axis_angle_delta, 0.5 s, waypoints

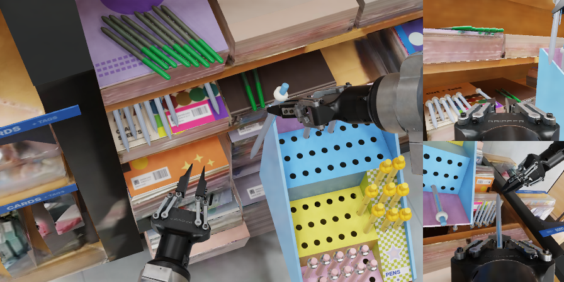R 576 -97 295, 47 61 -64, -43 79 44, 9. L 578 19 141, 89 -44 -12, -44 -90 0, 19. Camera 115 103 1162, 44 -10 -89, -23 -97 0

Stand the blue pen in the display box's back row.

right position: -1.2 -13.0 -1.7; rotation: -0.77 -0.42 -0.47 27.1; gripper: 0.0
left position: 7.9 -5.5 -3.6; rotation: 0.15 0.64 0.75 25.0; gripper: 2.0
